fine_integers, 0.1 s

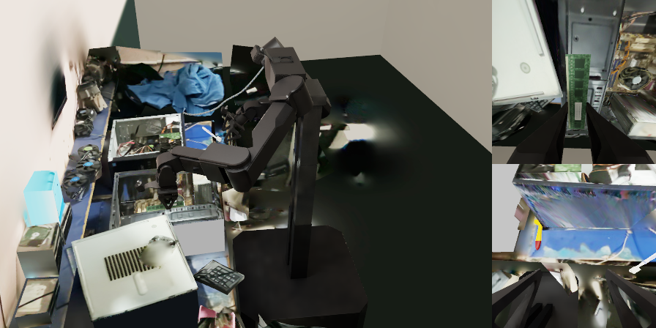R 326 -254 164, 70 4 -71, 5 -100 0, 99. L 565 330 237, 4 -1 -100, 12 -99 1, 29. Base. Camera 425 1688 1324, -8 -82 -56, -99 10 0
32577,-25357,16373,-28862,-651,-11821,9894,56546,33034,23713,31239,1849,623,2874,0,0,0

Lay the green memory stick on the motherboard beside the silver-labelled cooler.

32563,-25358,16364,-28864,-649,-11816,9894,55791,27546,23587,31274,1633,527,1892,0,0,0
